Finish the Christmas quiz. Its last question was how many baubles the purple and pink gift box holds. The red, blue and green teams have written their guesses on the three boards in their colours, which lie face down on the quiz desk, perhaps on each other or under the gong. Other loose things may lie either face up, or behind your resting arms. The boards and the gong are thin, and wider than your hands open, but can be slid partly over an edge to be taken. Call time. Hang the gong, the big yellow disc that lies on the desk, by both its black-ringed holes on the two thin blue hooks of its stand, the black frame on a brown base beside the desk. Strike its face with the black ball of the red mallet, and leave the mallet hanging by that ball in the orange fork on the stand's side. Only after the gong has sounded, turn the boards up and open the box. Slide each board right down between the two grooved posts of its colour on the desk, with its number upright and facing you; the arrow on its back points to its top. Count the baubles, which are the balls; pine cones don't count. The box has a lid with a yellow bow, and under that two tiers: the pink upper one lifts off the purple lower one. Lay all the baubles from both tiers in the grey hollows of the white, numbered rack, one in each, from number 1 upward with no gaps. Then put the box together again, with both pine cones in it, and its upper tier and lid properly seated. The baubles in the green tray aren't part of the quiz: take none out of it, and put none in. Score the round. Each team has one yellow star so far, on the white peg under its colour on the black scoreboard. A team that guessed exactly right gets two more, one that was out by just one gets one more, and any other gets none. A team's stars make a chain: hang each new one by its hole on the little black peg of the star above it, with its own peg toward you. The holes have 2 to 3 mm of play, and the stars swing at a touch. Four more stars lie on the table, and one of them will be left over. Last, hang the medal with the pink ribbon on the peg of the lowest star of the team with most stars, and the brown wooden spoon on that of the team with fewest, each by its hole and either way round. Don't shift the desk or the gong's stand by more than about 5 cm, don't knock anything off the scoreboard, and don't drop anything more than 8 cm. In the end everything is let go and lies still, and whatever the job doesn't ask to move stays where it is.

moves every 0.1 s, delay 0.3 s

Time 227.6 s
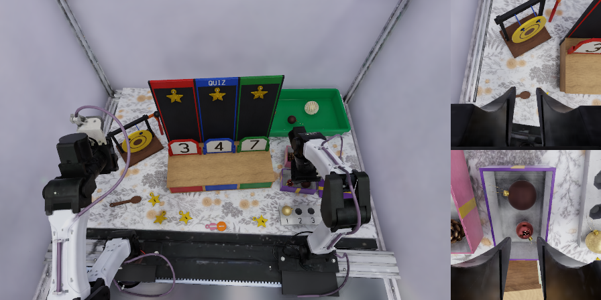C559 R573735357532594496487500401036 L415676351492558581600501510028

R498500500
hold
hold
hold
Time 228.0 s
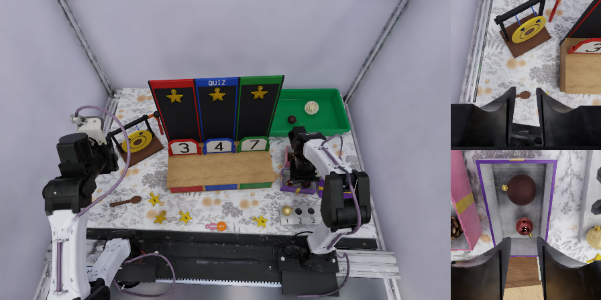C559 R571735358529596496487500401036 L415676351492558581600501510028

hold
R501504500
R501509500
R500513501
R500516502
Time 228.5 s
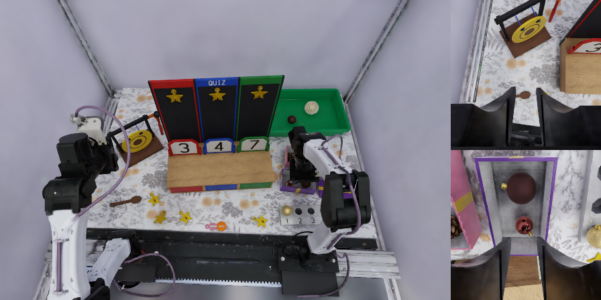C559 R571735357528596496487500401036 L415676351492558581600501510028

R500517503
R500518503
R500518502
R500517503
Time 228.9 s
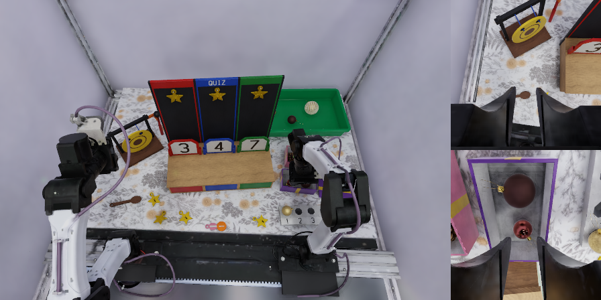C559 R571738357528596496487500401036 L415676351492558581600501510028

R500513503
R500508503
R500504503
R501502501
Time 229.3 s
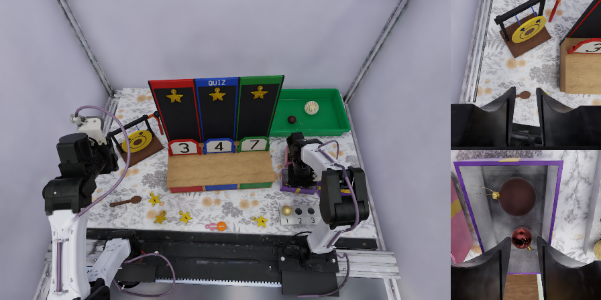C559 R571743357528596496487499401036 L415676351492558581600501510028

R501502500
R501502500
R501502500
hold
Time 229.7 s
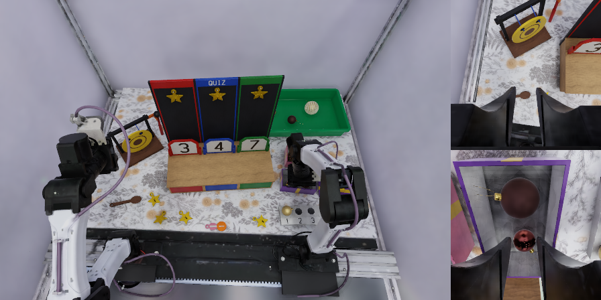C559 R571744357528596497487500401036 L415676351492558581600501510028

hold
hold
hold
hold
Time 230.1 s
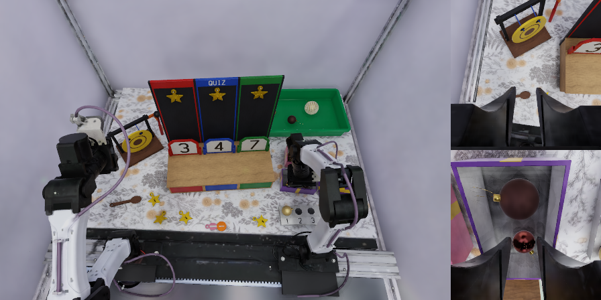C559 R571745357528596496487500401036 L415676351492558581600501510028

R501499501500500500482
R501499501500500500482
R500499500500500500487
R500499500500500500490
R500499500500500500490
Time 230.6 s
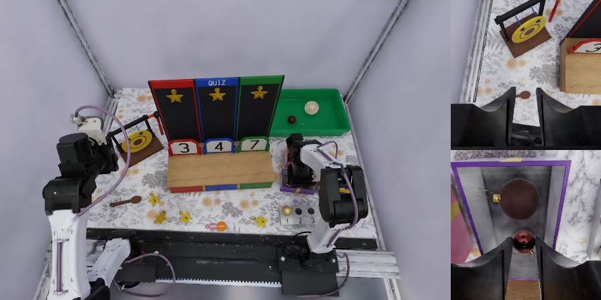C559 R571745357528596496487500401030 L415676351492558581600501510028

R500499501500500500490
R500489500
R500478500
R500465500
R500454501
R500448498
R501446494500499499490
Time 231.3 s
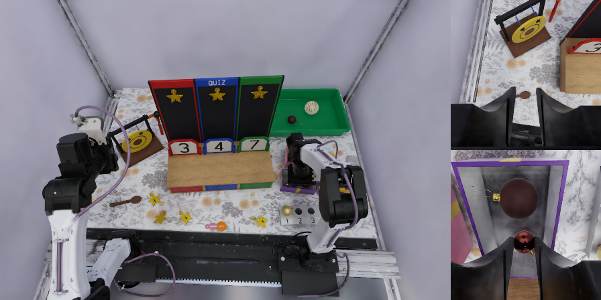C559 R571744357529596495487499401029 L415676351492558581600501510028

R503452482500493495490
R505458472500487491490
R508466460501479485490
R511472454502474481490
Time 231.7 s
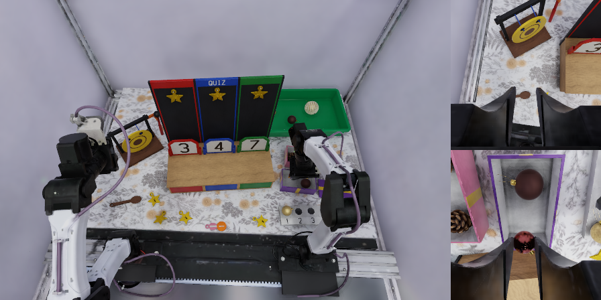C559 R571731360528596498487501401029 L415676351492558581600501510028

R515486449502472477490
R518494451503471476490
R519505455504471475490
R518512460505471476490
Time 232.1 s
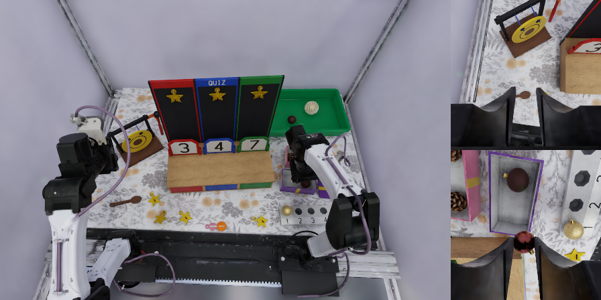C559 R570721350538592508507505400029 L415676351492558581600501510028

R516520471506475479490
R513524481507480482490
R510530495507488488490
R507533504506494492490
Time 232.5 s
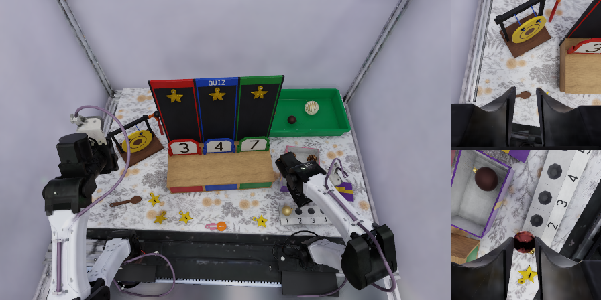C559 R572724333551583521538500407029 L415676351492558581600501510028

R504529510507498496490
R502523512507499498490
R500512512507499499490
R500504511506499499490
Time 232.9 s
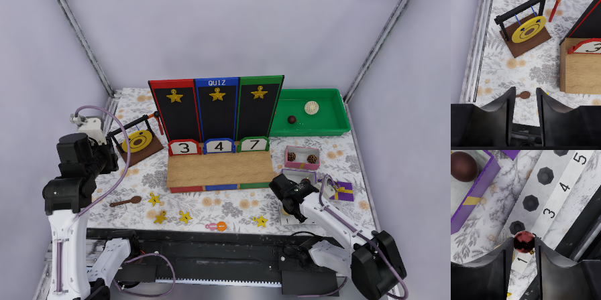C559 R574735327557577529550495414029 L415676351492558581600501510028

R501500509505500499490
R503499506503500498490
R504499504503500497490
R505499503502500497490
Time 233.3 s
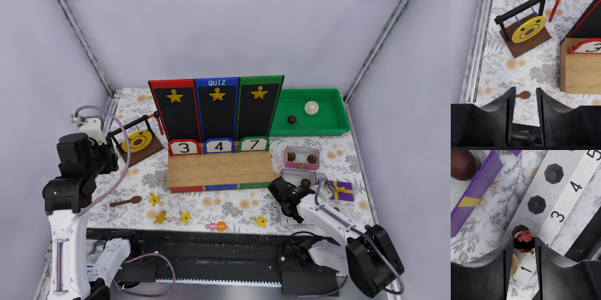C559 R574739328556577531551498414029 L415676351492558581600501510028

R504499502502500497490
R503499501
R502500500
hold
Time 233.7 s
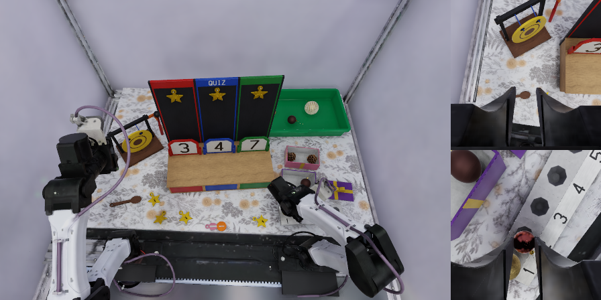C559 R574739329557576533551499414029 L415676351492558581600501510028

hold
hold
R500503500
R500506501
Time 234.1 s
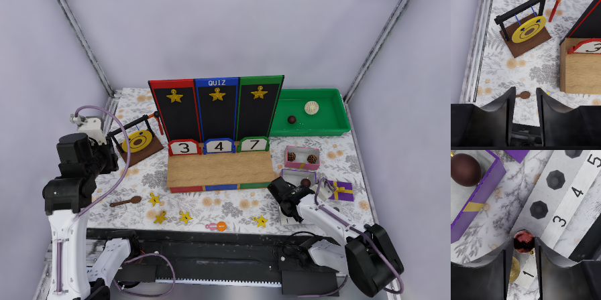C559 R575739330558574533551499414029 L415676351492558581600501510028

R500508501
R499509502
R499505503
R499503503
R499500502501500501514
